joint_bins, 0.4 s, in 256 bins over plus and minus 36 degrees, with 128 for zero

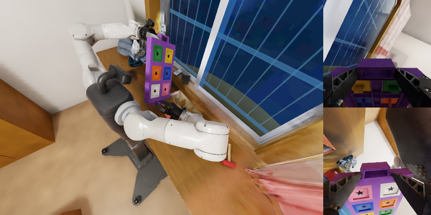R joints 52 -29 -96 -119 -74 23 -70, 233 -99 289, -13 99 -2, -84 -10 54, 82. L joints -63 -36 58 -97 -138 20 -61, 400 60 577, 4 -100 7, -86 0 50, 76. Camera -110 -435 913, 41 40 -82, 70 -71 0

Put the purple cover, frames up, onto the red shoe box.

159 127 100 105 119 135 159 255 128 128 128 128 128 128 128 111
